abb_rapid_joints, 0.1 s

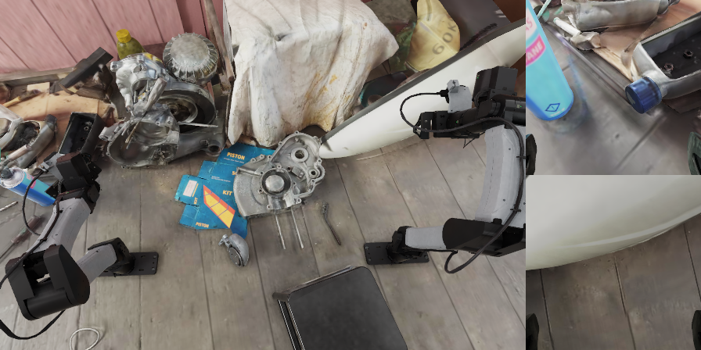R joints -13 77 99 -84 -6 -10, 277 -481 305, 48 -1 -88, -2 -100 0, 98. L joints 16 60 27 -5 -33 -22, 258 604 126, 49 70 -52, 82 -58 -2, 98. Camera -156 15 936, 44 -3 -90, -4 -100 1
T_ROB_R: MoveAbsJ [-12.9,77.3,99.2,-84.1,-6.0,-10.3], vmax, fine, tool0;
T_ROB_R: g_MoveTo 98.2;
T_ROB_L: MoveAbsJ [16.1,59.7,26.8,-5.1,-33.1,-22.0], vmax, fine, tool0;
T_ROB_L: g_MoveTo 98.2;

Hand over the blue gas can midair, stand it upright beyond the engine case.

T_ROB_L: MoveAbsJ [15.8,72.9,20.7,17.2,-51.2,-25.8], vmax, fine, tool0;
